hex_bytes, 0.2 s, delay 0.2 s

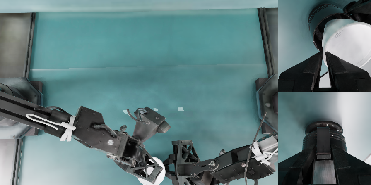R 63 748 -33, -51 86 -1, 3 0 -100, 15. L -16 697 -16, 20 96 -18, 80 -27 -54, 2. Camera 811, -2 97 26, 100 2 0

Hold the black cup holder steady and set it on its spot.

800800800800800800FFF7FF7F581D800800800FA0
